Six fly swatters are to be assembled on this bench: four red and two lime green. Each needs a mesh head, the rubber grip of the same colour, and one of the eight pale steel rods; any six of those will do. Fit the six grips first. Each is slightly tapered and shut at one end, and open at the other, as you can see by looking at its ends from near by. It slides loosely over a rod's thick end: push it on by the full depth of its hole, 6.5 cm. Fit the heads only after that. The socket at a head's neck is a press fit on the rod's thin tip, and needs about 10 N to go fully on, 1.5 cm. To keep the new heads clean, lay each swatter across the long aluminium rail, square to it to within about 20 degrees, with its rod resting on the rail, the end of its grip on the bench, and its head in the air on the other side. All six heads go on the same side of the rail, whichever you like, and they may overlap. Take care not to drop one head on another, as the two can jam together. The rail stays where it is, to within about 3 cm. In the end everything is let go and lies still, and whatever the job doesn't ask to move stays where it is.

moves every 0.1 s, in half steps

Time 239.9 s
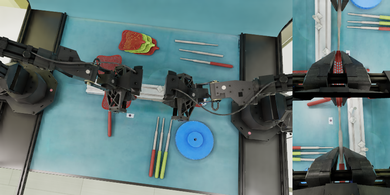C573 R520686304442581510514497599008 L494686308554584495489500401008

R498496502495502507493 L502490504497502494493
R498496500 L500492502
L500490500
R500496502 L500492500
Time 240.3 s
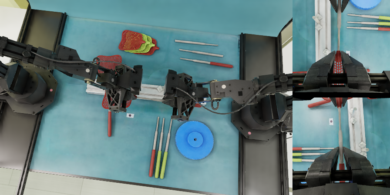C573 R519686304441580509514499599008 L494685308555584494489500401008

L500494500
L498496502
L498496502
hold
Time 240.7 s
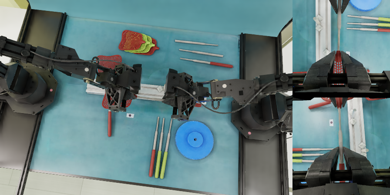C573 R519686304440579509515500599008 L495684308556583493489500401008

hold
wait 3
R494502501 L506502499
R488502501 L512502499
R488502501 L514502498
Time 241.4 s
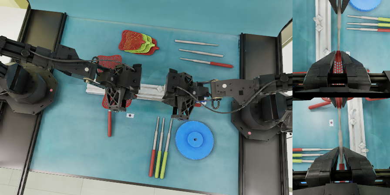C573 R519686304440579509514500599008 L495685308556583493489500401008

R482500502 L518500498
R476498501 L524498497
R474494503 L526494497
R474490503 L530488497
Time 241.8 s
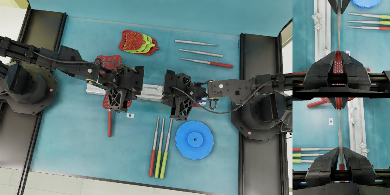C573 R518688305442581509515499599008 L495687308553585494489500401008

R472488503 L532482496499500494493
R474484501 L532480496499500492493
R474482501501500506493 L530478497499500492493
R476482501501500506493 L528478497499500492493
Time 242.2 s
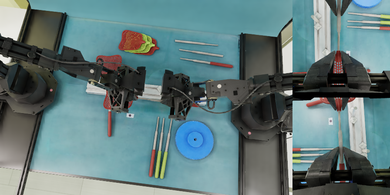C573 R518689305443581509515499599008 L495688308552585494489500401008

R476480501501500508493 L528476497499500490493
R476480501501498508493 L528474497499500490493
R476480501501498508493 L528474497499500490493
R476480501501500508493 L526476497499500490493
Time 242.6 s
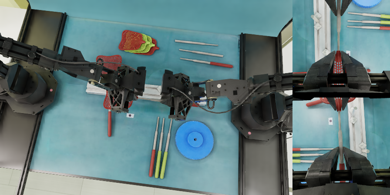C573 R518689305443582509514499599008 L495688308552585494489500401008

R476480501501500508493 L526476497499500490493
R476480501501500508493 L526478497499500490493
R476480501501500508493 L526478497499500490493
R476480501501500508493 L528476497499500490493
R476478499499500508493 L528476497499500490493
R476478499499500508493 L526476495499500490493
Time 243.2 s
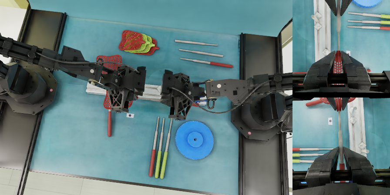C573 R518689305443582509514499599008 L495688308552585494489500401008

R486480500499500508493 L518476496499500490493
R496480496501500508493 L508478499499500490493
R494480497501500508493 L508476499499500490528
R494484497501500506493 L510480499499500492528
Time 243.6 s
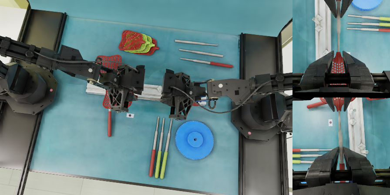C573 R518687305441580510514499599008 L496686308554584494488500401024

R494490497 L508488497500500496520
R498494496 L504492498
R498494496 L504492498
R498494496 L504492500
R496494496 L504492500
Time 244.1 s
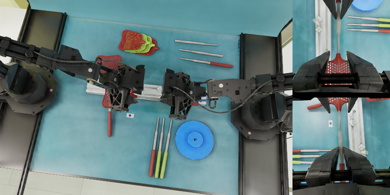C573 R517686305440580510514499599008 L496685308555583494488500401035

R496494496 L502472518
R498496498 L498452538
R498498498 L499446546
R494508497498506502493 L495472563
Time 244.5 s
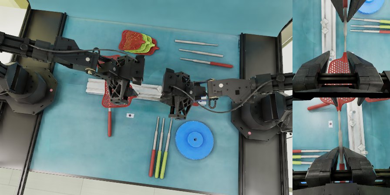C573 R517686305440579510516499599008 L497678314556583493488500401035

R490516497498510502493 L490498570498502500500
R488528497500512500493 L487512582
R492528499502508498493 L487518560
R486522500502512498493 L484524558
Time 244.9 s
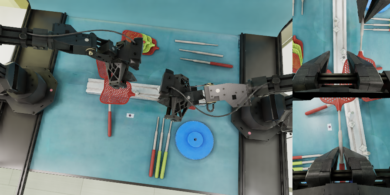C573 R515688305440578514524501597008 L496678326556582493487500401035

R478518502500518498493 L483528562498502502500
R472514501500522500493 L481532577
R480512502502514500493 L484526558
R480512502504514498493 L484528554496498504500
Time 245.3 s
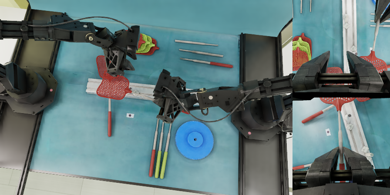C573 R511689306441578521536502593008 L494680337557582492485501401035

R476512505502520498493 L483534560496502504500
R472512503502524500493 L479540577497500506500
R480510500502516500493 L483538558495498507500
R480510500502514498493 L482538554495498507500
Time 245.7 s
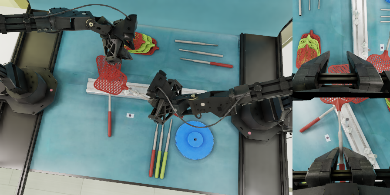C573 R507690306443577528548503587008 L492682349557582492484501401035

R476510505502520498493 L483540558495502507500
R472512505502524500493 L480542575495500507500
R480510502502516500493 L484534556494498505500
R480508502504516500493 L488528556494500503500
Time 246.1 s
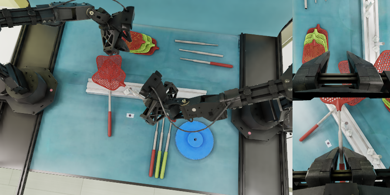C573 R502691306446577535559505580008 L489687359556582491483500402035

R476508505502520500493 L489530560
R474510505502524500493 L487532576
R480508504502516500493 L490524557
R480506504504518500493 L490526555496500502500
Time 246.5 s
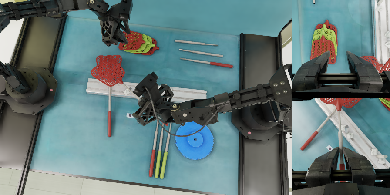C573 R498691307450576542569506572008 L487690370556583490482500402035

R479506506504522500493 L491530559
R474508505502526500493 L486534574
R482506504502518500493 L488526556
R480506504504518500493 L491542543494500501500
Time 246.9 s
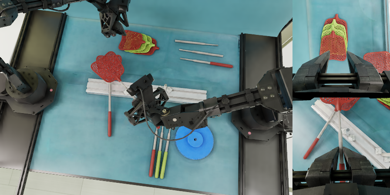C573 R494692307456576548579507561008 L485694381555583490481500402035

R476506505504522500493 L493558541494504501500
R472506505504526500493 L491568545
R466508506502532502493 L493546531
R462510506502538502493 L497524512
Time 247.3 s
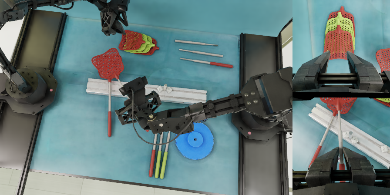C573 R488693308464575556588508546008 L484702387555583488479499402035

R460514507502540502493 L500510502
R460516507504542502493 L502508498
R465522508504542502493 L500510498
R469528508504542502493 L500508498
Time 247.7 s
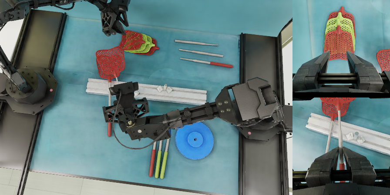C573 R480697309478574564597510522008 L484703387555583487480498402035

R477540509504540502493
R483548510504536502493
R491558511504522502493
R499554510504510500493
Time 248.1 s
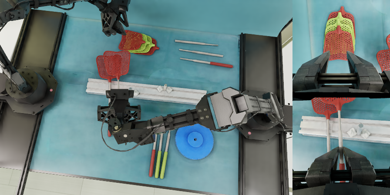C573 R477707309489573568599511504008 L484703387555583487480498402035

R501544508
R501534510
R503528510
R507522511
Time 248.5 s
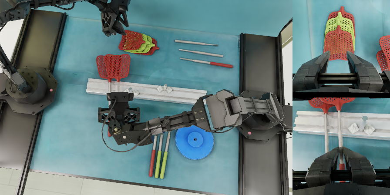C573 R476713309489573568599512503008 L484703387555583487480498402035

R509518509
R509518505
R508516503
R508516503
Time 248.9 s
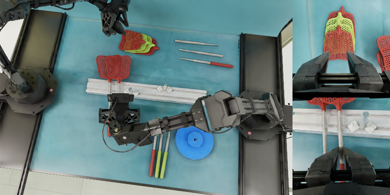C573 R477717309489573568599512503008 L484703387555583487480498402035

R508516501
R508512499
R508510501
R508508501
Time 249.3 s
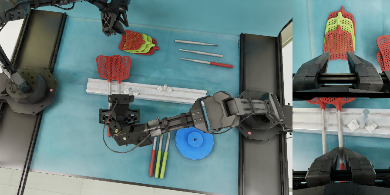C573 R477717309489572568599513502008 L484703387555583487480498402035

R510508501
R510508501
R508508501
R508506499
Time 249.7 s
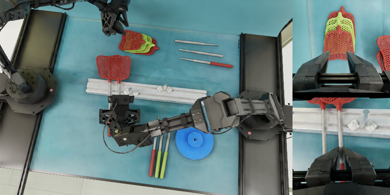C573 R477717309489571569599513503008 L484703387555583487480498402035

R508506501
R506506501
R506506499
R506506499
R508506499500500498518
R508506499500500498518
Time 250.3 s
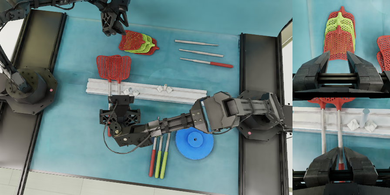C573 R477718309489572569599512504017 L484703387555583487480498402035

R506502501500500498513
R500494502
R498492502
R498492502
R498484502
R498478502500500504500
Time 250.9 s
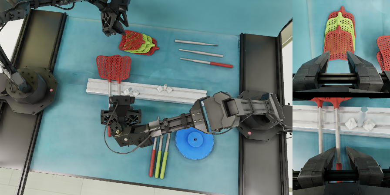C573 R478719309490572569599511503024 L484703387555583487480498402035

R498464500499500506500
R496450500499500508500
R496408498497502506494
R502378496494504503494
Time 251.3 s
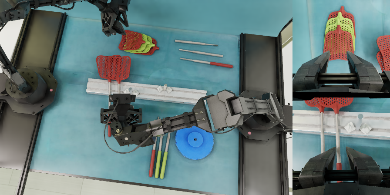C573 R479712309491572569599510503021 L484703387555583487480498402035

R523372471492506501500
R540380449490508503500
R551418432490506501500
R556452427492504499500
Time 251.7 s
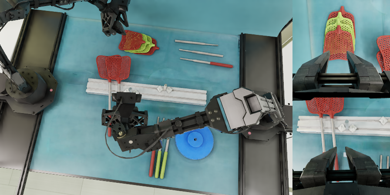C573 R486696301494575566600509498019 L484703387555583487480498402035

R559476433492504499500
R540482459494504501500
R538484461494504501500
R545488455494506501500
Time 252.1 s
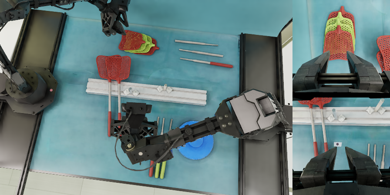C573 R494695292497577563600507495019 L484703387555583487480498402035

R556488445492506499500
R539488453494502499500
R539496453494504499500
R547504452494506499500
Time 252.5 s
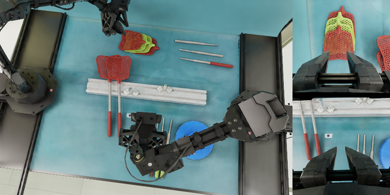C573 R502695284500579561600506493019 L484703387555583487480498402035

R556510445494506499500
R537502457494504501500
R530522466494504499500
R529544473494506499500
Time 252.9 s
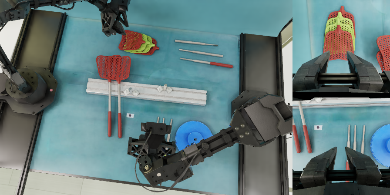C573 R508698276502581559599504490019 L484703387555583487480498402035

R529556475492506499500
R521542475494504499500
R513542486
R506546495
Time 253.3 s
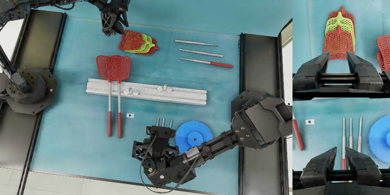C573 R512705273503583556599505488019 L484703387555583487480498402035

R504550498498502496500
R504544500
R502538500
R502532502500504498500
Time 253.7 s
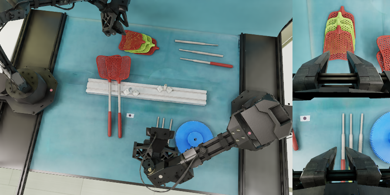C573 R512711273504583555599504487019 L484703387555583487480498402035

R502528502
R502526502
R502528502498502496500
R504526502
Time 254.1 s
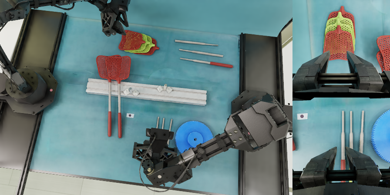C573 R512714272504584554599503487019 L484703387555583487480498402035

R502520504
R502514504
R502512504
R502510504
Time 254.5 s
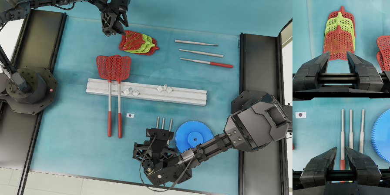C573 R512715272505584554599503487019 L484703387555583487480498402035

R502510504
R502508504
R502504504
hold
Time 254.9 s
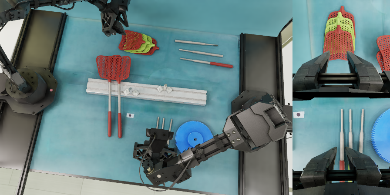C573 R512716272506584554599502487019 L484703387555583487480498402035

hold
hold
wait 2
R498504500502502500500 L520508496502500496485
R498508500 L540514493501500490485
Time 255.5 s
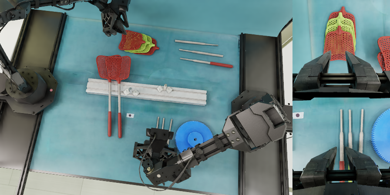C573 R513717273506584554599502486019 L485704388556582487481498402025

R498512500502504498500 L555518488501502488491
R496510498 L564516483500502486500
R494510499502504500500 L568512482500502486500
R494510497500502500500 L569510486502502484500
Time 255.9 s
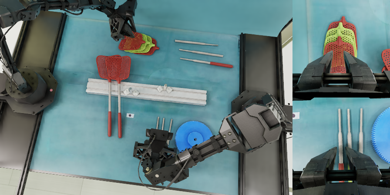C573 R513720273509583556599500484019 L494709386561578487480499402020

R494510497 L565512489502502484500
R494508497500500500500 L559514489502502486500
R492504497 L543506491501502490500
R492504497 L529508493501502494500
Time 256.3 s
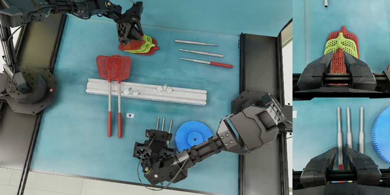C573 R513722273510582556599499484019 L501713384566574487480500402020

R492504497500500500500 L520510496
R492506497 L518514496500502496500
R492502497 L515510494
R494500497 L513508494500502498500
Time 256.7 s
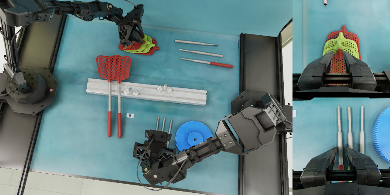C573 R513722273511582556599498483019 L502717384566574486480499402020

R494500497 L512506497500502500500
R492500497 L511504495
R492500497 L509502495500502500500
R492500497 L509504495
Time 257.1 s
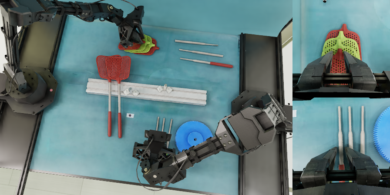C573 R513722273511582556599499483019 L502719384566574486481498402020

R496500496 L509502495
R498500496 L507500495
L508498497
L508498497
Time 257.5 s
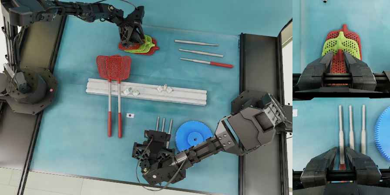C573 R512722273510582556599499483019 L502719384566574485481498402020

L507496495
L506498495
L506496497
L504494498
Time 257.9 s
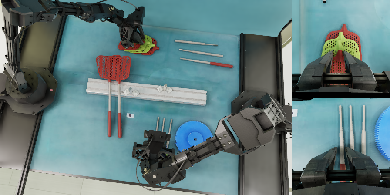C573 R512723273510582556599499483019 L503719384566574485480498402020

L504496496
L502496498
L502496500
L502496500
L502496500
L502496502
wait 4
R500500500500500500482 L498500502498500500480
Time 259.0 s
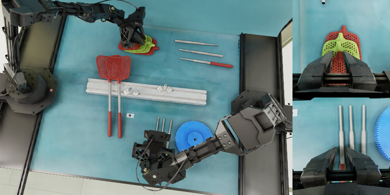C573 R512723273510582556599499483014 L503719384566574485480499402015

R500500500500500500482 L498500502500500500480
R500498500500500500493 L498500500500500500492
R500498500500500500493 L500500500500500502492
R500498500500500500493 L500500500500500502492
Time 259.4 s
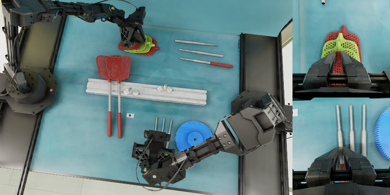C573 R512723273510582556599499483008 L503719384565574485479498402009

R499456488500498500493 L498460500
R497414474500494500493 L500418500
R493400473500478500493 L501384490502494500492
R492400469498464504493 L499374478504492502492
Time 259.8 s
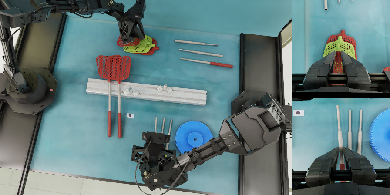C573 R512713270508582557599496491008 L503707383564575486483496402009

R495408476499456506493 L496392446506490503492
R500412486501452506493 L495414420506490503492
R506424501500458504493 L491446406504492504492
R511434509500462504493 L488472409503492506492
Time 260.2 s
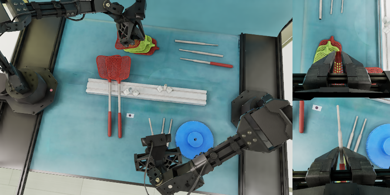C573 R512701268493583556598497517008 L502693370563577491490497401009

R514444515500468504493 L485486423503492506492
R518450520500468504493 L486490427505492506492
R521456526500466504493 L485490425504492504492
R521462528500468504493 L487490425504492504492
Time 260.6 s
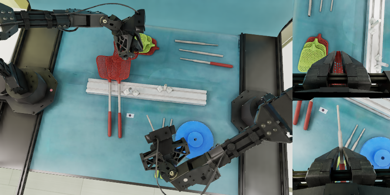C573 R515695271482583553593497536008 L500691357561579496496497400009

R524468532500468504493 L487490425502492504492
R524472537502466504493 L487492423503492506492
R523476540502468504493 L488494427505494506492
R523478542500470502493 L487494425506496503492
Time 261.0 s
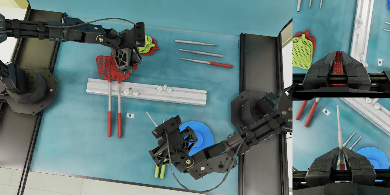C573 R519691276471583548584498554008 L499689343558581499503497400009

R525480543500468502493 L485492425504494504492
R525484541500470502493 L488492429504494504492
R525484541502470502493 L488492427504494504492
R525484541502468504493 L487494425505494506492
